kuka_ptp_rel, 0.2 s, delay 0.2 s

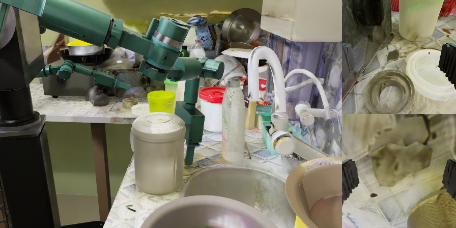R joints -22 80 16 -42 70 85 43, 480 -171 36, -9 0 -100, 6 -100 0, 80. L joints 117 98 -91 -122 26 28 -22, 355 468 120, 93 -1 -38, 0 -100 1, 80. Camera 233 -1014 503, 22 91 -35, 97 -23 0

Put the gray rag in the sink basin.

R: PTP_REL {A1 -0.19, A2 -0.21, A3 -0.11, A4 -0.45, A5 0.00, A6 -0.12, A7 0.22}
